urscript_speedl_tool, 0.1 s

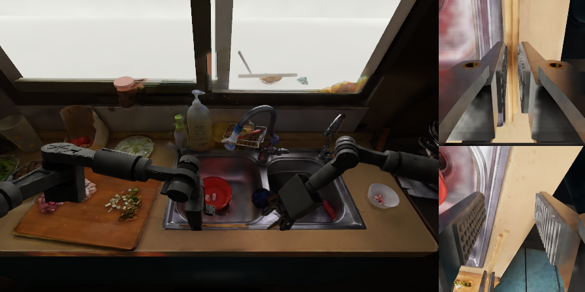R 170 673 294, -42 91 -7, 25 4 -97, 39. L -65 691 286, 0 100 -1, 0 -1 -100, 8. Base. Camera 938, 0 73 68, 100 -1 0

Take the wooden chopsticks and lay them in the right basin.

speedl(in_tool([-0.205, -0.018, 0.045, 0.16, -0.30, 0.60]), a=5) # right
rq_move(127) # right
speedl(in_tool([0.000, 0.000, 0.000, 0.00, 0.00, 0.00]), a=5) # left
rq_move(250) # left
set_base([0.000, 0.000, 0.00])
